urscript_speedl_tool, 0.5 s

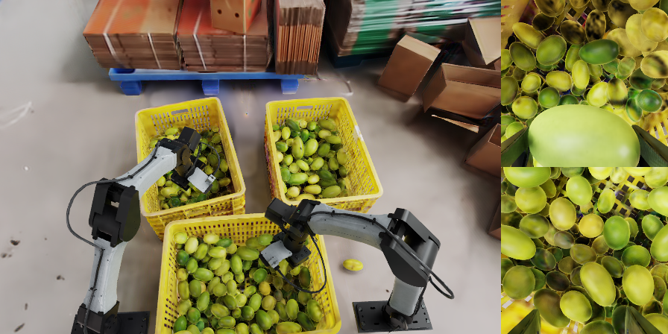R 117 925 258, -18 95 -27, -60 12 79, 55. L -191 931 551, 8 98 20, -56 21 -80, 65. Camera 1163, 1 84 54, 100 -2 0

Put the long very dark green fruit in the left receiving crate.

speedl(in_tool([0.027, 0.052, 0.186, 0.04, -0.49, -0.67]), a=5) # right
rq_move(116) # right
speedl(in_tool([-0.072, 0.012, 0.196, 0.09, -0.14, -0.27]), a=5) # left
rq_move(94) # left
